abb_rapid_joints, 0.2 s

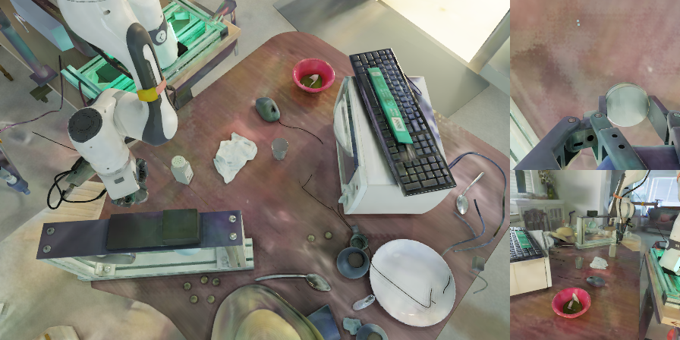R joints -31 28 -14 -137 26 164 -89, 311 -370 72, 0 -1 -100, -34 94 -1, 44. Camera 812 -442 965, -30 34 -89, 76 65 -1
MoveAbsJ [-31.4,27.9,-14.1,-137.1,25.9,163.7,-89.0], vmax, fine, tool0;
g_MoveTo 43.5;

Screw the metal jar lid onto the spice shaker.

MoveAbsJ [-30.8,27.1,-14.6,-137.8,25.4,163.2,-88.3], vmax, fine, tool0;
g_MoveTo 3.9;
